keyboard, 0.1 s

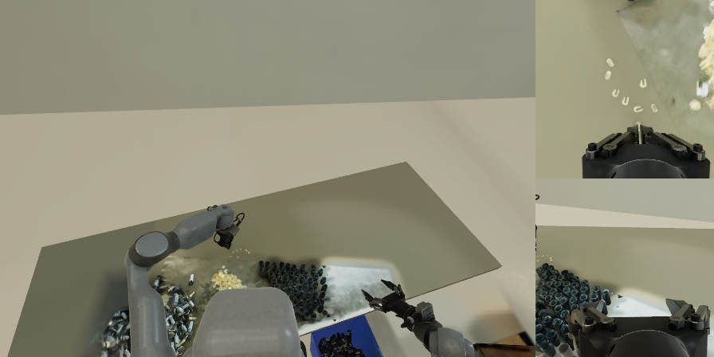R 375 997 351, -34 58 74, 91 1 41, 89. L -212 1211 614, 0 100 0, -52 0 -85, 6. Camera 1236, -1 75 67, 100 1 0

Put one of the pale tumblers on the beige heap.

L> x5
